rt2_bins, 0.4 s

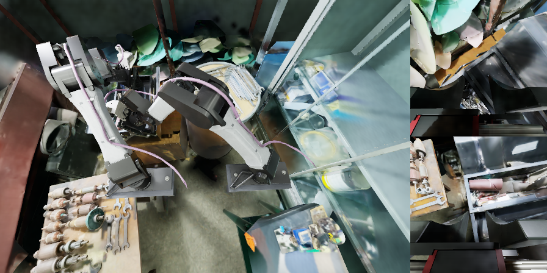R 244 308 147, 8 80 -60, 100 -9 0, 43. L 539 331 134, 65 -44 -62, -52 -85 5, 61. Camera -81 3 753, 41 -4 -91, -5 -100 2

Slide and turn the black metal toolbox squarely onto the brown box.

0 134 131 128 129 127 121 137 132 125 127 129 128 122 80
